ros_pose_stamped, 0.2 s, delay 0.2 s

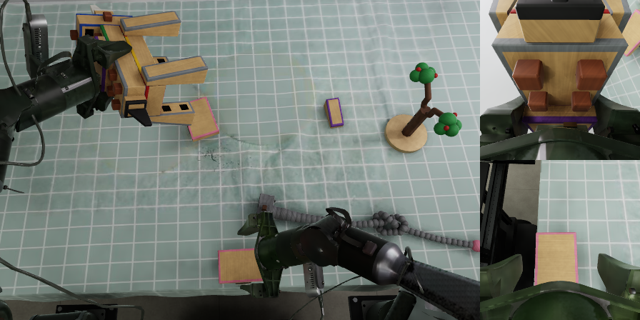R 115 -28 91, 1 53 -85, 100 1 2, 92. L 408 174 300, 69 -58 -44, -32 30 -90, 63. Camera 3 -12 856, 38 -1 -93, -3 -100 0
right_pose: {position: {x: 0.1155, y: -0.0285, z: 0.0908}, orientation: {x: -0.674, y: -0.686, z: -0.198, w: 0.190}}
right_gripper: {position: 0.0920}
left_pose: {position: {x: 0.4082, y: 0.1745, z: 0.2999}, orientation: {x: -0.350, y: 0.774, z: -0.475, w: 0.229}}
left_gripper: {position: 0.0633}

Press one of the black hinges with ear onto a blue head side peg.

right_pose: {position: {x: 0.1124, y: -0.0340, z: 0.0818}, orientation: {x: -0.676, y: -0.690, z: -0.180, w: 0.185}}
right_gripper: {position: 0.0922}
left_pose: {position: {x: 0.4261, y: 0.2007, z: 0.3144}, orientation: {x: -0.474, y: 0.684, z: -0.531, w: 0.161}}
left_gripper: {position: 0.0223}
